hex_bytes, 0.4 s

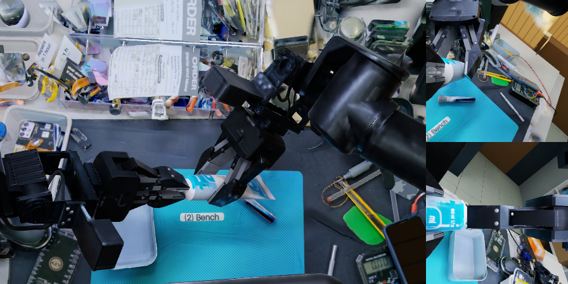R -2 958 169, -61 46 -65, -43 50 75, 44. L -54 931 165, 83 54 9, -37 68 -64, 11. Camera 1118, 0 97 24, 100 0 0

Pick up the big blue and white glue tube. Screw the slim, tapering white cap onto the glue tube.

8357F18108247FF7E4FFF81E7F9806800800800C0C
